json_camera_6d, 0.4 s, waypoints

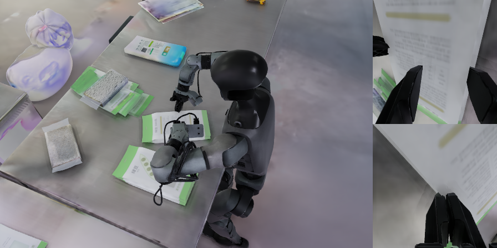R -39 -51 1178, -23 86 45, -43 32 -84, 0. L -29 33 1103, -3 5 100, 5 100 -5, 45. Camera 950, 0 -59 -81
{"right": {"position": [-0.039, -0.051, 1.178], "rotation": [0.870, 0.391, -0.300, -0.434, 0.317, -0.843], "gripper": 0.000}, "left": {"position": [-0.029, 0.033, 1.103], "rotation": [0.998, -0.050, 0.030, 0.051, 0.998, -0.047], "gripper": 0.045}}

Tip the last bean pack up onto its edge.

{"right": {"position": [-0.038, -0.029, 1.160], "rotation": [0.888, 0.343, -0.305, -0.405, 0.271, -0.873], "gripper": 0.000}, "left": {"position": [-0.033, 0.013, 1.106], "rotation": [0.999, -0.027, 0.043, 0.027, 1.000, 0.007], "gripper": 0.046}}
